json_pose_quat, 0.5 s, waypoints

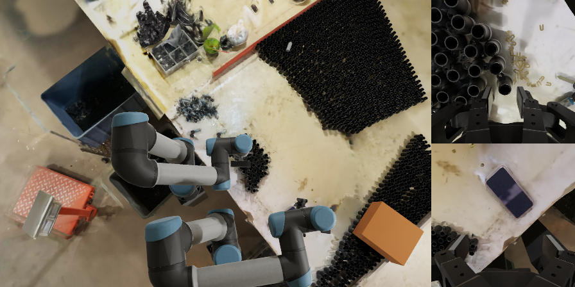R 324 -190 306, -2 -1 -100, -65 -76 2, 85. L 306 173 75, 0 0 -100, -84 55 0, 30. Camera 65 11 1457, 13 20 -97, 85 -53 0
{"right": {"position": [0.324, -0.190, 0.306], "rotation": [0.007, 0.939, -0.344, -0.006], "gripper": 0.085}, "left": {"position": [0.306, 0.173, 0.075], "rotation": [0.001, -0.474, 0.880, 0.002], "gripper": 0.030}}

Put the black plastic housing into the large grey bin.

{"left": {"position": [0.307, 0.174, 0.049], "rotation": [0.001, -0.475, 0.880, 0.001]}}
